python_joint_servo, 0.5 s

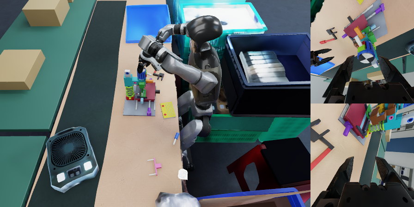R joints 5 -78 -4 20 -8 -63 26, 250 -249 127, 56 61 -56, 54 25 80, 51. L joints -136 25 -102 41 -2 -78 -55, 280 -31 241, 23 -14 -96, 59 80 2, 56. Camera 260 737 948, -3 -61 -79, -100 5 0
right.servo_j([0.084, -1.367, -0.069, 0.344, -0.145, -1.094, 0.446])
right.gripper.move(0.051)
left.servo_j([-2.370, 0.434, -1.780, 0.716, -0.038, -1.355, -0.954])
left.gripper.move(0.056)

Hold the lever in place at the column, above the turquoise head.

right.servo_j([0.097, -1.437, 0.169, 0.443, 0.325, -1.002, 0.734])
right.gripper.move(0.039)
